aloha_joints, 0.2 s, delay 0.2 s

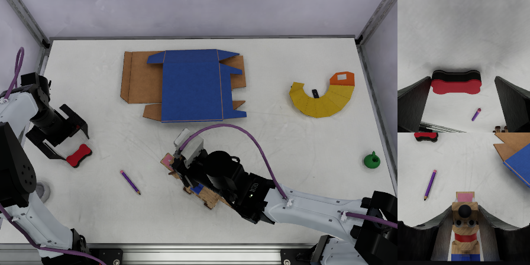R joints 59 86 41 26 5 2, 234 62 144, 55 77 -32, 81 -59 -1, 32. L joints 17 112 76 -51 -1 -33, 325 387 29, 4 3 -100, 76 -65 1, 87. Camera -25 -3 869, 42 1 -91, 0 -100 -1
[0.288, 1.953, 1.326, -0.891, -0.019, -0.572, 1.00, 1.029, 1.506, 0.716, 0.459, 0.088, 0.035, 0.36]

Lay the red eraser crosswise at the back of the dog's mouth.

[0.346, 2.175, 1.559, -1.202, 0.135, -0.478, 1.00, 1.029, 1.506, 0.716, 0.459, 0.088, 0.035, 0.29]
